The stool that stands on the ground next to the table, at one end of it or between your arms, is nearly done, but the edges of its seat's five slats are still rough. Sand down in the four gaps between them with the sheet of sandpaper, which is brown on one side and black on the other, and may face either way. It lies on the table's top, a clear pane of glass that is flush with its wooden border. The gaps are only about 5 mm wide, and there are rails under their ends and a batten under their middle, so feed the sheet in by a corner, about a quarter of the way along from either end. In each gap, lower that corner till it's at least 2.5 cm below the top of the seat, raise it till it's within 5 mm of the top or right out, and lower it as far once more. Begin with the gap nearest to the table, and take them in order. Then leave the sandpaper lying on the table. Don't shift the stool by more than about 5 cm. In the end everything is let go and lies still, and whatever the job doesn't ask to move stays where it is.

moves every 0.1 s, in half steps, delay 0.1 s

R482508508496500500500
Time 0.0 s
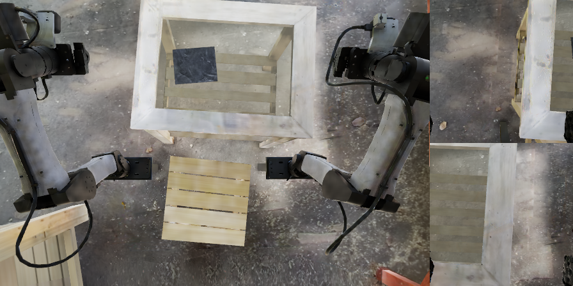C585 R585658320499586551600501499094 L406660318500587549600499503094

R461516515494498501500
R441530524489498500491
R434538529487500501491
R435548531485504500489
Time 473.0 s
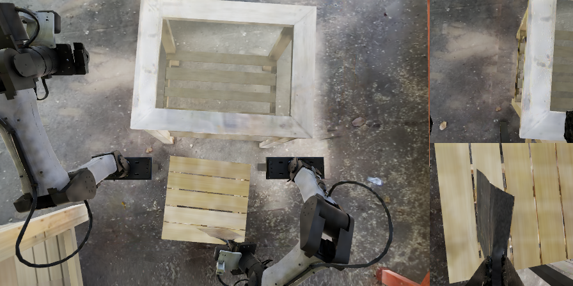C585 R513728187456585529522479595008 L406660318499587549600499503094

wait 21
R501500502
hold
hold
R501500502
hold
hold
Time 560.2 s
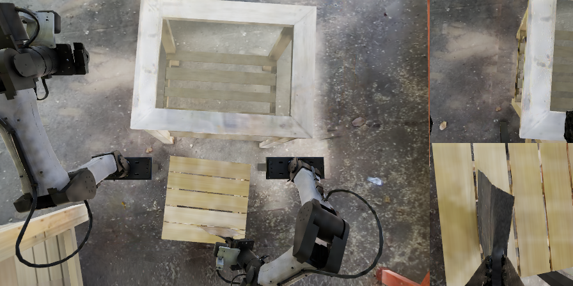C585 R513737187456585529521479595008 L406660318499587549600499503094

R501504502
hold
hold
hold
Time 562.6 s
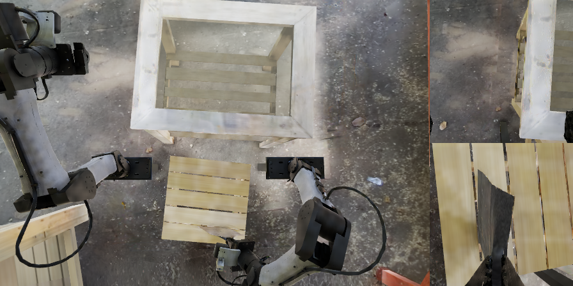C585 R513735187456585529521479595008 L406660318499587549600499503094

R500530500
R500524500
R500516500
R500514500
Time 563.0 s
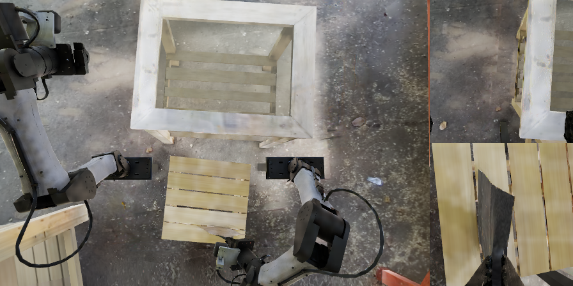C585 R513736187456585528521479595008 L406660318499587549600499503094

R501514502
R501512502
R501508502
hold
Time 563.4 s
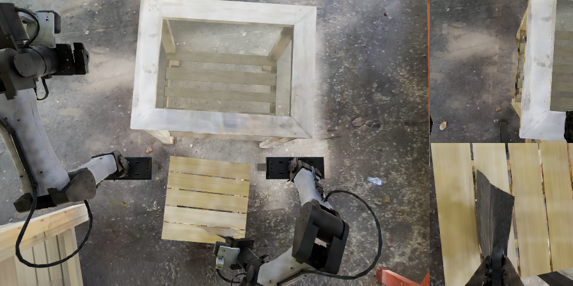C585 R513738187456585529521479595008 L406660318499587549600499503094

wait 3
R502486499
R502472499
R500452500
R500434500
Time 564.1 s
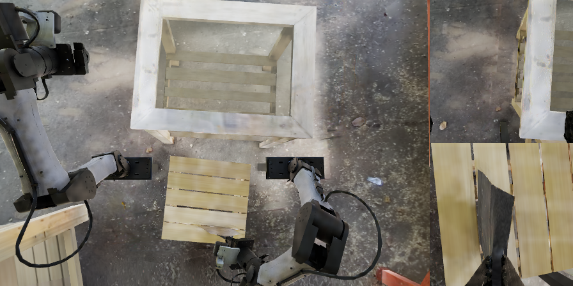C585 R513738188456585529521478595008 L406660318499587549600499503094

R499412498
R498394496
R501382522495500498492
R502382549495498494492
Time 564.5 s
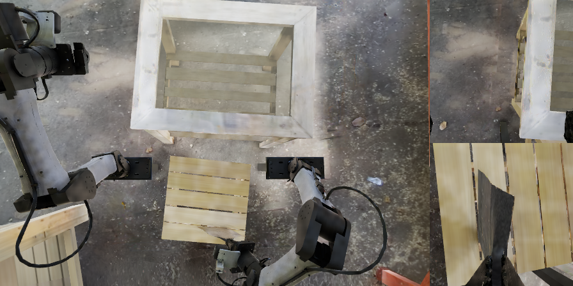C585 R512729187456585528521479595008 L406660318499587549600499503094

R506386576495496489492
R505394594496494486492
R513410608498492481492
R517420611498490477492
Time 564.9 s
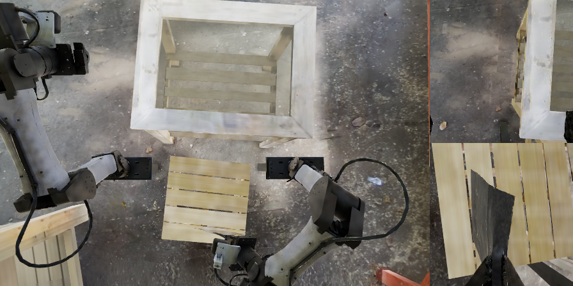C585 R510713198459588524523485596008 L406660318499587549600499503094

R520434607498488477492
R521446600496486477492
R525460585497484479492
R523472582495484478492
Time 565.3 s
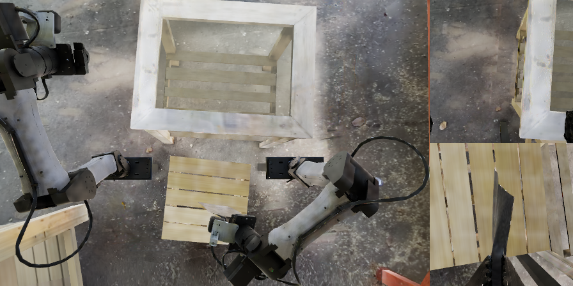C585 R510705214466591522522485597008 L406660318499587549600499503094

R522482584493484479492
R519486581492486482492
R519486581490486483492
R517486578488484483492
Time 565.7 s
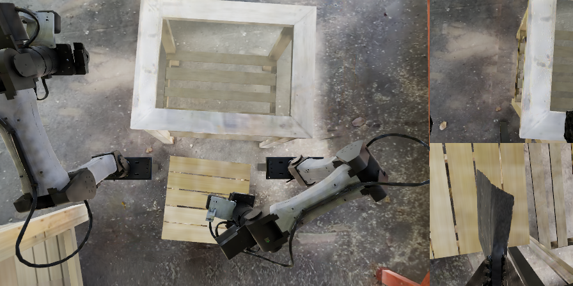C585 R510704228474595519520486597008 L406660318499587549600499503094

R518488580488484483492
R519488577489482485492
R518488575487480486492
R518486575487480486492
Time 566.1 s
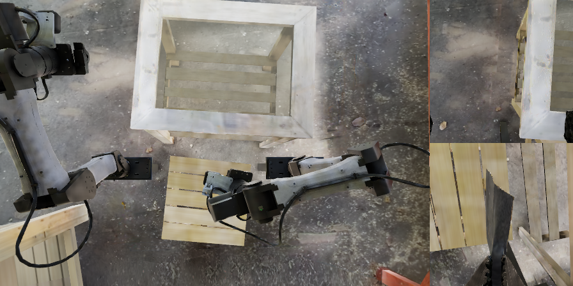C585 R510705244481597515520488597008 L406660318499587549600499503094

R517486547489480490492
R515486544488480492492
R511484550488480492492
R509482568486486493492
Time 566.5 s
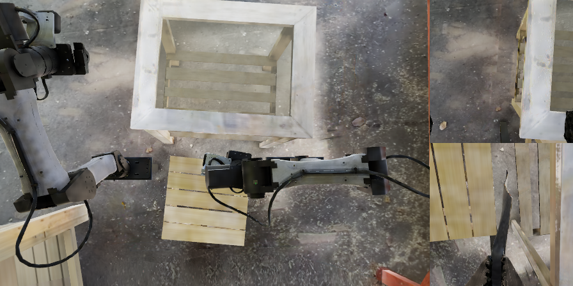C585 R512705255487598512517490598008 L406660318499587549600499503094

R504480549489486496492
R498480545489482496492
R497480552488482497492
R496480570487486495492
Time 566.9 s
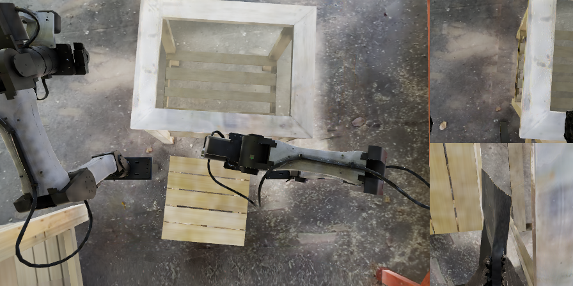C585 R513705267492599509516492598008 L406660318499587549600499503094

R499480551489486496492
R496480546490484498492
R497480552488484499492
R496480570488488497492
